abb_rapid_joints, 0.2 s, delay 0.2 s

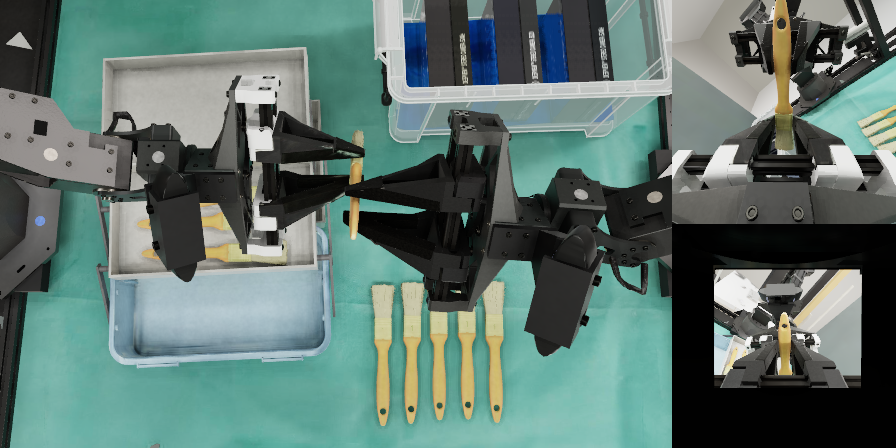R joints 13 -10 39 32 -34 -67, -49 -5 331, 6 100 4, 77 -7 63, 14. L joints 0 -8 44 -1 -36 40, -3 2 278, 0 -100 -2, -76 1 -64, 21. Camera -150 0 799, 18 3 -98, 1 -100 -2
T_ROB_R: MoveAbsJ [13.5,-10.1,38.6,31.6,-34.2,-67.0], vmax, fine, tool0;
T_ROB_R: g_MoveTo 13.5;
T_ROB_L: MoveAbsJ [-0.1,-8.4,44.2,-0.6,-35.6,40.1], vmax, fine, tool0;
T_ROB_L: g_MoveTo 20.7;

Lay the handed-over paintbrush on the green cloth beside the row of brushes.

T_ROB_R: MoveAbsJ [13.2,-10.1,38.9,31.7,-34.3,-67.1], vmax, fine, tool0;
T_ROB_R: g_MoveTo 2.8;
T_ROB_L: MoveAbsJ [0.1,-8.4,44.2,-0.6,-35.5,39.7], vmax, fine, tool0;
T_ROB_L: g_MoveTo 34.0;
